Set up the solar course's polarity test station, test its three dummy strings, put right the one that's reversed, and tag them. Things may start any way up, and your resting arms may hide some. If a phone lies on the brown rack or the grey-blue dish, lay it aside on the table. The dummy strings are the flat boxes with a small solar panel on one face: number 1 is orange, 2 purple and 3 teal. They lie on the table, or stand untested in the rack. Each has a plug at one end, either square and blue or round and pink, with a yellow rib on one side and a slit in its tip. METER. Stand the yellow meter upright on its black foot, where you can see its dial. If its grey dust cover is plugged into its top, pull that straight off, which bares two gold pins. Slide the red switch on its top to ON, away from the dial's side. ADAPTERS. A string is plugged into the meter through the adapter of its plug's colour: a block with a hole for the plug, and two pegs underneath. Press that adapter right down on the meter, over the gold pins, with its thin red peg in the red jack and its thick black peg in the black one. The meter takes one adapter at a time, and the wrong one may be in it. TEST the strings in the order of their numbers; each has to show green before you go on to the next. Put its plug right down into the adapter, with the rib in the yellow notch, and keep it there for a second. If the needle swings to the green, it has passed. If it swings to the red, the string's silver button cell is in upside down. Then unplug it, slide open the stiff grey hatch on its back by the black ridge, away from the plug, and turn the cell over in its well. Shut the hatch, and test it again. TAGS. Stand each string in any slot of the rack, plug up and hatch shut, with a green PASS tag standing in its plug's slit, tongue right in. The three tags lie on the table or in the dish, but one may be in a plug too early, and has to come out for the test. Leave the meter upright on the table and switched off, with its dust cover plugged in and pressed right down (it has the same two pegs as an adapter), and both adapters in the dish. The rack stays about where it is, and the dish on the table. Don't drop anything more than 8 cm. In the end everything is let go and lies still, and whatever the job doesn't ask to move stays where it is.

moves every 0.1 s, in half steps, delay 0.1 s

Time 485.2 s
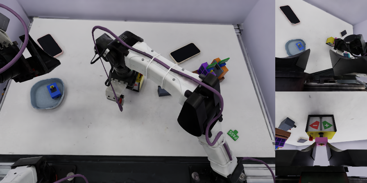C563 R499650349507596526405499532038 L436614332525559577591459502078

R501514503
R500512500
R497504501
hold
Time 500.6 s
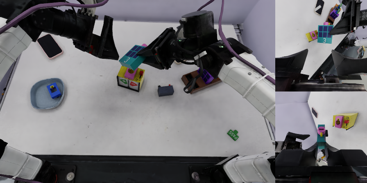C563 R502613342433556549548583470026 L482609339565570529568463437095

R464446521515498527490 L505506493
R477442515518496520490 L501506496
R484444509520496516490 L499506497
R486448508518496513490 L497506497
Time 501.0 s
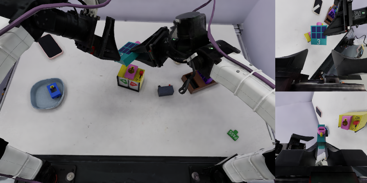C563 R498612345429551549541586469026 L483609338566570527567462436095

R488450508518498513490 L497504497
R489452507517498513490 L497504497
R489454507517498511490
R492462504514498509490
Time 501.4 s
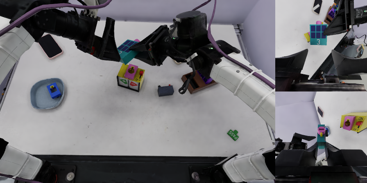C563 R497610345428548550539588471026 L483610338566570527566462436095

R496468500511498506490
R500476500507500503490
R503482499
R503484499
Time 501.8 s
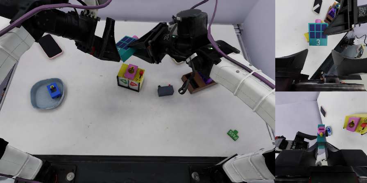C563 R496608346426544550536590475026 L483610338566570527566462436095

R503486499
R503488499
R502492501
R502496501
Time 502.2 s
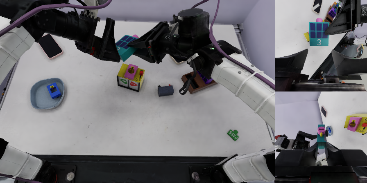C563 R496606345426543551536590476026 L483610338566570526566462436095

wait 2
L510504508
L520510516503500499500
L530518522
L539526527
L542532531501500498500
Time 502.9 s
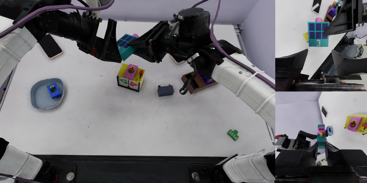C563 R496606345426543551536590476026 L485611338566570525565462435095

L541534534
L533530532503498499500
L527526525503498499500
L518514520
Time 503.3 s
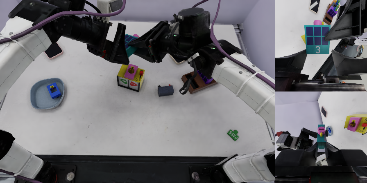C563 R497606345426543552536590476026 L490617339567571522564460434095

L512506519
L508502518
L506502517
L507504515502496501460
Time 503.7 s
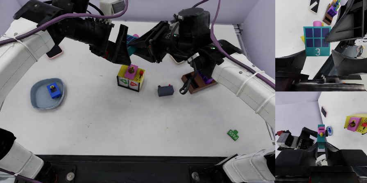C563 R497606345426544551536590476026 L491617340567570522564460434095

L507504515502496501460
L505504515502496501460
L507498511503498499460
L507498511503498499460
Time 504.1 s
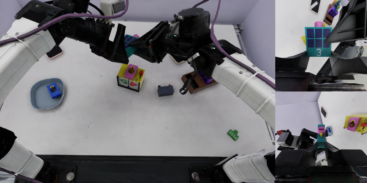C563 R497606345427544552536590475026 L491618341567571523564460434072

L505498508503498499460
L505498508
R494498498 L504496508
R494498498 L502496505
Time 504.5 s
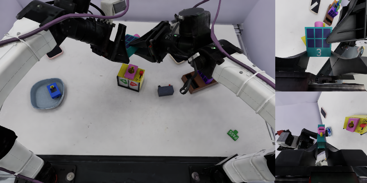C563 R497606346427544552537590475026 L491618341567570523564460434072

R495498496 L502496505
R495498496 L502496505
R495498496 L502496505
R493498495 L503496503
R493498495 L501496503
R495498496 L501496503
R495498496 L501496503
R495498496 L501496503
R495498496 L501496503
R495498496 L501496503
R495498496 L501496503
R494498498 L501496503
R494498498 L501496503
R495498496 L501496503
R495498496499496502524 L501496503
R495498496499496502524 L501496503
R495498496499496502523 L501496503
